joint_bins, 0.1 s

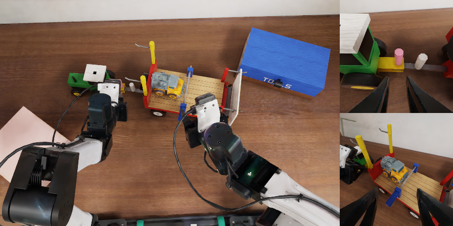R joints 46 62 35 3 22 9, 294 -45 218, 86 34 -39, 37 -93 0, 56. L joints -11 98 31 34 -3 -1, 407 182 73, 84 -10 -54, -12 -99 0, 26. Camera 23 28 898, 36 -2 -93, -4 -100 0

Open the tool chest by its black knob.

124 123 129 123 127 128 118 128 127 128 127 128 128 67
